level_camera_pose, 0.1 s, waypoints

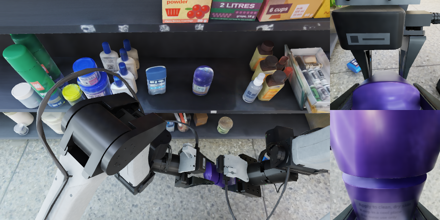R 185 621 148, -54 84 7, 13 0 99, 51. L 127 576 157, 96 23 -13, -13 1 -99, 51. Camera 554, 0 85 53, 100 0 0
R546655287446584507513500599051 L532644289596523487487501401051

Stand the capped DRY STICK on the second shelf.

R546655287445583509514499599009 L532645289596525487487499401010
